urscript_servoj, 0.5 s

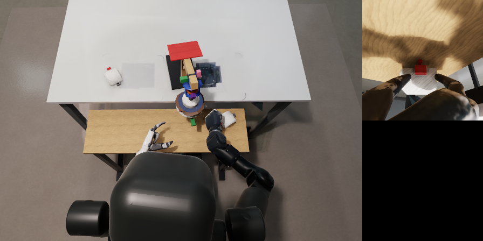R joints -28 -27 50 -1 -96 12 48, 465 -206 -48, 34 -50 -79, 83 56 0, 35, tips -1 86 169, 6 142 174, -6 102 117, -26 105 118, -44 107 116. L joints 6 1 -15 -7 13 4 -1, 374 36 30, 43 -90 -3, 90 43 4, 86, tips -7 55 180, -6 158 187, 9 98 122, 27 101 123, 45 104 119. Camera 12 -37 1085, 37 1 -93, 4 -100 0
servoj([-0.4896, -0.4700, 0.8683, -0.0235, -1.6728, 0.2106, 0.8321]) # right
rq_move(159) # right
set_thumb([-0.001, 0.086, 0.169]) # right
set_index([0.006, 0.142, 0.174]) # right
set_middle([-0.006, 0.102, 0.117]) # right
set_ring([-0.026, 0.105, 0.118]) # right
set_little([-0.044, 0.107, 0.116]) # right
servoj([0.0989, 0.0243, -0.2570, -0.1298, 0.2291, 0.0783, -0.0237]) # left
rq_move(17) # left
set_thumb([-0.007, 0.055, 0.180]) # left
set_index([-0.006, 0.158, 0.187]) # left
set_middle([0.009, 0.098, 0.122]) # left
set_ring([0.027, 0.101, 0.123]) # left
set_little([0.045, 0.104, 0.119]) # left

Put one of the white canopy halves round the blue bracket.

servoj([-0.4835, -0.4684, 0.8663, 0.0181, -1.6673, 0.2096, 0.7905]) # right
rq_move(6) # left
